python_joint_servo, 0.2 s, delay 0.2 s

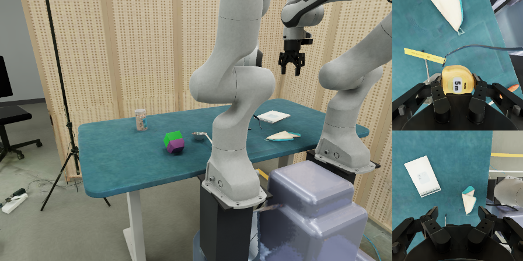R joints 0 -39 0 -154 -1 111 44, 317 -255 285, -6 -1 -100, -100 -2 6, 85. L joints -17 -13 -24 -160 -10 148 40, 289 9 121, 0 0 -100, -89 46 0, 55. Camera -679 653 500, 86 -36 -37, -39 -92 0
right.servo_j([0.000, -0.688, -0.002, -2.695, -0.015, 1.943, 0.766])
right.gripper.move(0.085)
left.servo_j([-0.301, -0.218, -0.426, -2.791, -0.175, 2.583, 0.693])
left.gripper.move(0.055)

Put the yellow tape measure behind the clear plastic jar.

left.servo_j([-0.150, -0.232, -0.375, -2.733, -0.146, 2.510, 0.508])
left.gripper.move(0.015)
